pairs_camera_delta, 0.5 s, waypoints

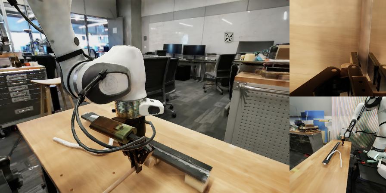R -25 212 467, 7 97 22, -75 -9 65, 11. Camera 410, 0 -95 -31

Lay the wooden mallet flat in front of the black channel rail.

position x=+1 y=+30 z=+6 rotation rx=+0.2 ry=-0.9 rz=-1.5 grip=-11
